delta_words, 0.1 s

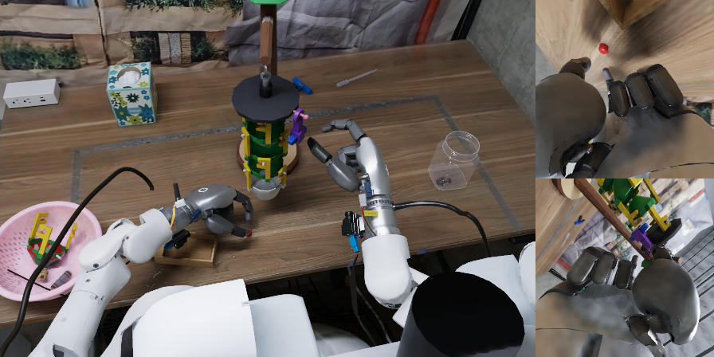R 94 636 604, -78 17 61, -62 -6 -78, 29, tips -77 -134 233, -75 -173 233, -35 -137 137, -14 -139 133, 0 -145 126. L -44 921 602, 49 87 -5, 11 0 99, 24, tips -80 142 214, -77 174 214, -43 145 119, -22 148 117, -5 154 112. Camera 968, 0 78 62, 100 0 0

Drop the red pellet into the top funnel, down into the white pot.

R tipaway 0 open 3t500500500i500500500l500500500 L down 16 tipaway 0 open 3i500500500r500500500l500500500
